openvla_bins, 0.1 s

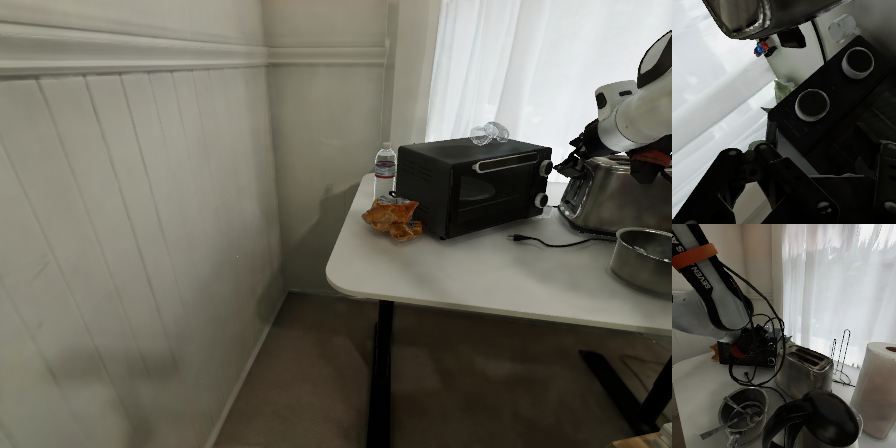R 557 -164 794, 8 9 99, -55 83 -3, 69. Camera 416, -1 -89 -45

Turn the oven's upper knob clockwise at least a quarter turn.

128 128 128 128 128 128 202
